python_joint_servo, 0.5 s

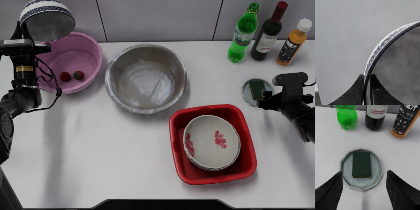R joints -3 95 -43 -28 -9 18, 416 -323 118, 76 2 -65, 8 -99 6, 57. L joints 10 122 -66 0 -66 11, 561 413 238, 96 18 22, 23 -95 -20, 8. Camera 2 1 846, 45 3 -89, 2 -100 -2
right.servo_j([-0.049, 1.666, -0.743, -0.490, -0.149, 0.318])
right.gripper.move(0.057)
left.servo_j([0.176, 2.123, -1.151, 0.002, -1.144, 0.189])
left.gripper.move(0.008)

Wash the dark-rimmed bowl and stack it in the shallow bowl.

left.servo_j([0.117, 1.981, -1.019, 0.010, -0.957, 0.060])
left.gripper.move(0.000)
